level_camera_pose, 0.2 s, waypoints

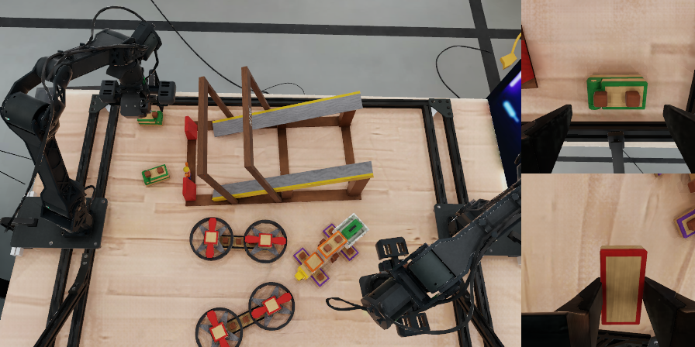R 275 902 127, 0 100 1, -14 -1 99, 31. L -295 958 602, 0 100 0, -100 0 2, 77. Camera 1029, 1 92 40, 100 -1 0
R569726282500600501486499599031 L426739400500600500400500502077

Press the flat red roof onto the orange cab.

R565723288500600501478499598012 L426740400500600500400500502078
